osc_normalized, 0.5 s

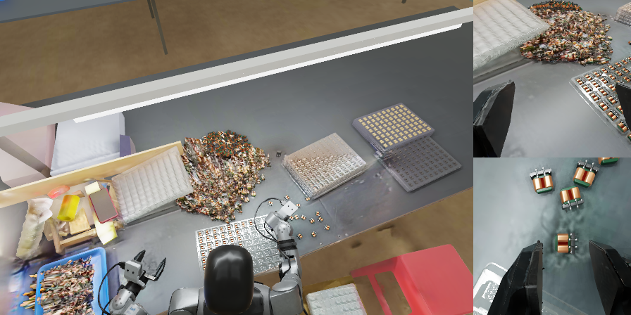R 338 -210 35, 32 -36 -88, -74 -67 0, 35. L 159 285 182, 90 -35 -25, -34 -94 9, 80. Camera -87 -10 1133, 57 0 -82, -1 -100 -1

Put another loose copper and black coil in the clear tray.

[-0.002, -0.018, -0.065, -0.001, 0.000, 0.014, 0.12, 0.000, 0.000, 0.000, 0.000, 0.000, 0.000, -1.00]
